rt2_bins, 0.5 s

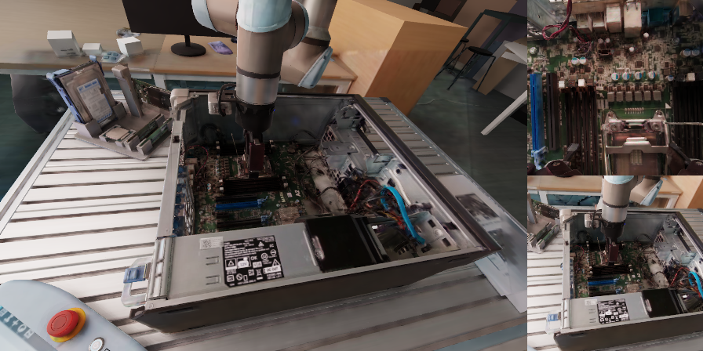R 349 -74 47, 8 0 -100, -100 5 -8, 87. Camera 693 -158 410, -63 23 -75, 20 97 13

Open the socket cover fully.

0 128 134 137 128 128 128 0
